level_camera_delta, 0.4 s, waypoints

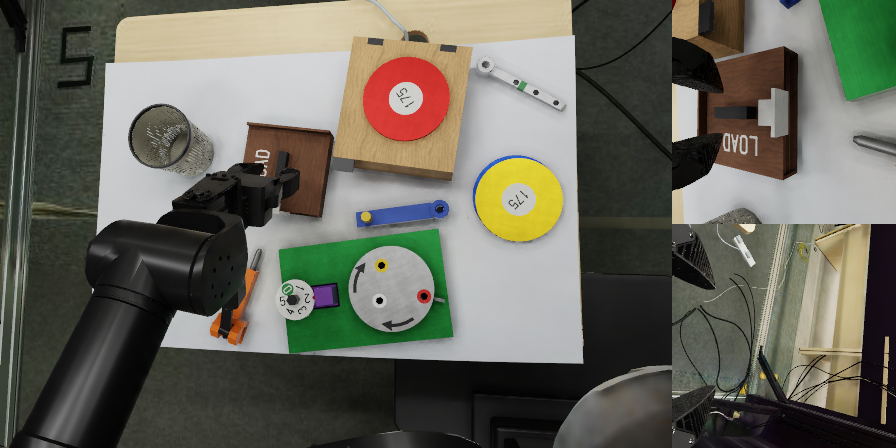R 560 670 323, -20 57 80, 97 0 24, 92. L -230 795 170, 7 89 45, -99 0 16, 40. Camera 865, -17 98 10, 99 17 0

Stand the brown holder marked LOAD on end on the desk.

L501527505500500500499
